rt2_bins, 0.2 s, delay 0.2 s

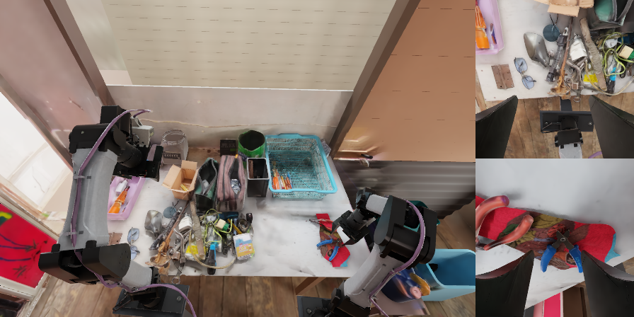R 273 -397 40, -1 0 -100, -81 -59 1, 57. L 275 350 367, 46 1 -89, 0 -100 -2, 87. Camera -102 30 885, 68 3 -73, 8 -100 3

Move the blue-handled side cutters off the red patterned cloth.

0 126 129 124 128 128 128 88 128 128 128 128 128 128 0
